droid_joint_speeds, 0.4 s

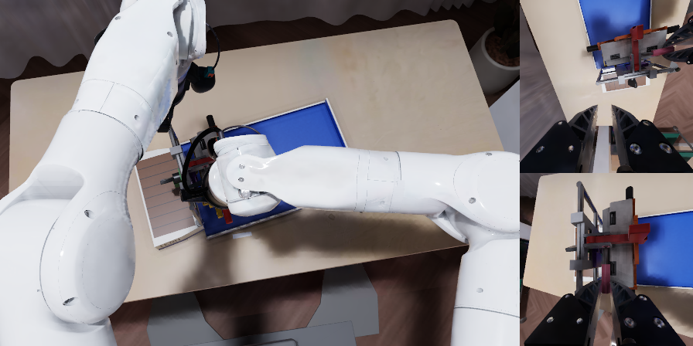R joints -1 -67 -5 -100 161 17 -64, 407 70 193, 20 29 -94, 16 -95 -26, 12. L joints -34 -92 68 -54 -64 21 -74, 544 148 294, 4 24 -97, -100 3 -3, 18. Camera 172 15 999, 31 -4 -95, -14 -99 0

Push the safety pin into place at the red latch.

[-0.10, 0.00, 0.11, 0.02, -0.06, 0.04, -0.08, 1.00, 0.00, 0.00, 0.00, 0.00, 0.00, 0.00, 0.00, 0.78]
